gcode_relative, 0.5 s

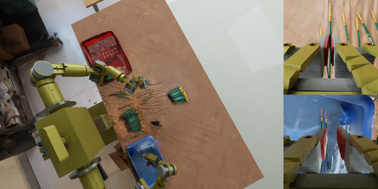R 257 -405 80, -45 14 -88, -10 97 21, 16. L 545 119 58, 21 -5 -98, -30 -95 -1, 4. Camera 426 -26 1287, 4 7 -100, 89 -46 0

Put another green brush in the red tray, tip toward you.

T1 G91 G1 X14.2 Y21.9 Z0.6 A8.5 B-4.0 C11.9 S17.8
T2 G91 G1 X-11.8 Y16.6 Z15.9 A0.1 B0.0 C-11.9 S0.0
